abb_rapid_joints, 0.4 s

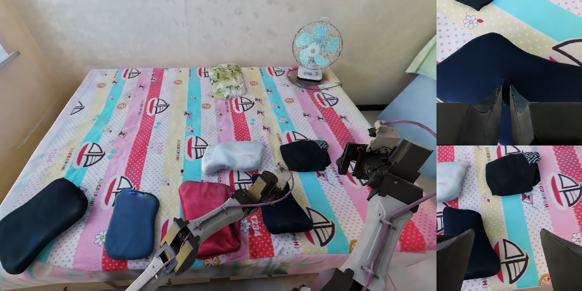R joints -43 82 94 -41 -30 -14, 340 -488 355, 89 -15 -42, -17 -99 -1, 83. L joints -56 153 139 -13 -1 0, 395 -308 104, 51 -73 -45, -82 -57 -1, 9. Camera -58 -37 894, 68 -4 -73, -7 -100 -1
T_ROB_R: MoveAbsJ [-42.8,81.9,93.7,-41.0,-29.6,-14.5], vmax, fine, tool0;
T_ROB_R: g_MoveTo 82.9;
T_ROB_L: MoveAbsJ [-56.3,152.5,138.7,-12.7,-1.4,-0.2], vmax, fine, tool0;
T_ROB_L: g_MoveTo 9.5;

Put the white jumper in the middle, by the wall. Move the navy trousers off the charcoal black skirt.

T_ROB_R: g_MoveTo 83.7;
T_ROB_L: MoveAbsJ [-56.7,156.1,139.3,-11.4,1.4,0.4], vmax, fine, tool0;
T_ROB_L: g_MoveTo 0.0;
